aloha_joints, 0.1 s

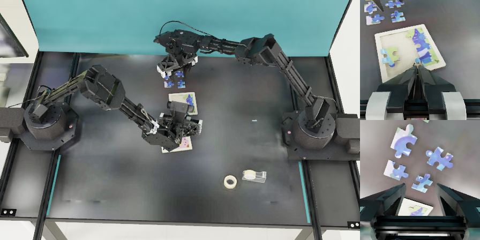R joints -28 46 -31 0 77 30, 248 11 33, -2 -3 -100, 54 -84 2, 44. L joints -13 46 4 -107 -72 42, 86 -17 16, 89 -19 -42, -19 -98 3, 0. Camera -773 -23 1254, 56 1 -83, 3 -100 0
[-0.221, 0.800, 0.063, -1.871, -1.249, 0.727, 0.00, -0.492, 0.807, -0.537, 0.002, 1.339, 0.525, 0.72]

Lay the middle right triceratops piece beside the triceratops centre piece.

[-0.226, 0.808, 0.081, -1.891, -1.234, 0.727, 0.00, -0.374, 0.716, -0.413, -0.008, 1.294, 0.165, 0.75]
